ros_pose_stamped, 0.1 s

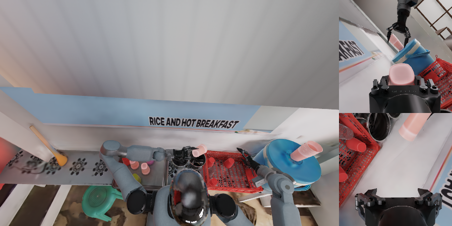R 312 -426 448, 79 20 -58, 43 50 75, 101. L 339 -151 372, 9 -100 2, -74 -8 -67, 59. Camera -77 78 1312, 65 0 -76, 3 -100 3
right_pose: {position: {x: 0.3119, y: -0.4260, z: 0.4484}, orientation: {x: 0.399, y: 0.794, z: 0.298, w: 0.347}}
right_gripper: {position: 0.1006}
left_pose: {position: {x: 0.3387, y: -0.1511, z: 0.3720}, orientation: {x: 0.311, y: -0.626, z: 0.665, w: 0.262}}
left_gripper: {position: 0.0592}

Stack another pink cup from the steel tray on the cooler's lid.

right_pose: {position: {x: 0.3194, y: -0.4072, z: 0.4339}, orientation: {x: 0.406, y: 0.791, z: 0.338, w: 0.309}}
right_gripper: {position: 0.1018}
left_pose: {position: {x: 0.3314, y: -0.1712, z: 0.3707}, orientation: {x: 0.292, y: -0.607, z: 0.692, w: 0.260}}
left_gripper: {position: 0.0178}
